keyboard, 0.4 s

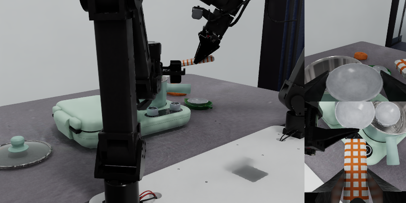R 128 140 934, -48 87 5, 10 0 99, 33. L 8 169 942, 11 2 99, 99 -2 -11, 78. Camera 361, 0 27 96, 100 0 0

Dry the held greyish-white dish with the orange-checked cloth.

R> x13 L> k6 q1 l45 x12
